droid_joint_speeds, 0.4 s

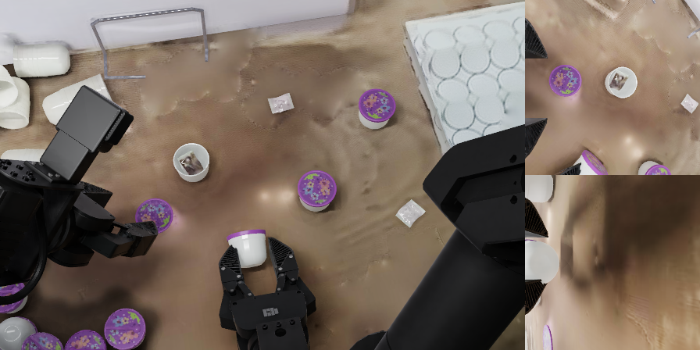R joints -76 -1 146 -105 77 59 87, 383 31 36, 79 -1 -61, 1 100 1, 39. L joints -60 57 -66 -115 85 68 16, 431 162 113, 29 -31 -91, -73 -69 0, 58. Camera 157 61 828, 38 -8 -92, -19 -98 0

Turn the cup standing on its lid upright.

[0.20, -0.12, -0.17, 0.14, 0.19, -0.20, 0.04, 0.65, 0.00, 0.00, 0.00, 0.00, 0.00, 0.00, 0.00, 0.46]
